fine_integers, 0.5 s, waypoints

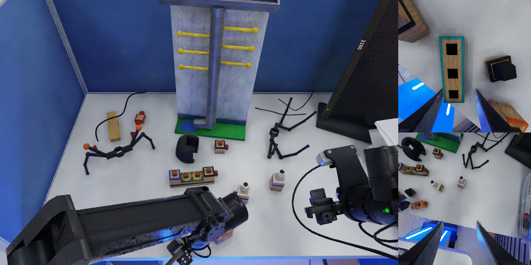R 246 -272 197, 52 10 -85, 18 -98 -1, 57. L 229 6 14, 18 14 -97, 69 -72 2, 53. Camera -2 2 703, 65 -3 -76, -3 -100 1
24554,-27168,19678,-29521,-2621,-8448,5712,22892,605,1366,-28332,-11468,-3462,5267

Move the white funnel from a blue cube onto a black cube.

33503,-24912,12643,-30428,1546,-8111,5742,24192,3990,10119,-29439,-9543,-3045,5303
